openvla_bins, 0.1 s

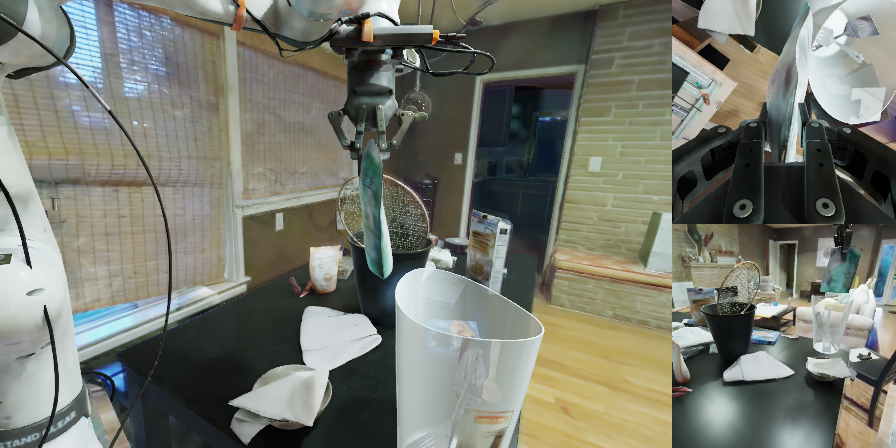R 53 -87 517, -1 100 2, 100 1 -4, 27. Camera 547, 2 -98 -21

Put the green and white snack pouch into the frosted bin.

137 130 124 127 130 127 75
